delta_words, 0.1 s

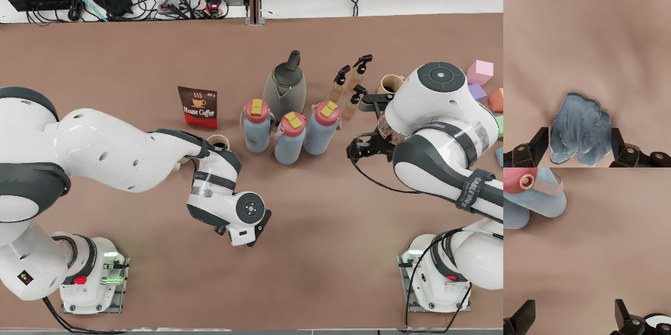R 301 774 318, 0 100 0, 100 0 4, 86. L -107 1018 228, -26 95 18, -52 2 -85, 69. Camera 1036, -2 93 36, 100 2 0

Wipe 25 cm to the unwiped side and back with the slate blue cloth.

R right 0 close 1 L left 59 down 4 near 5 tipnear 1 tipleft 1 close 39
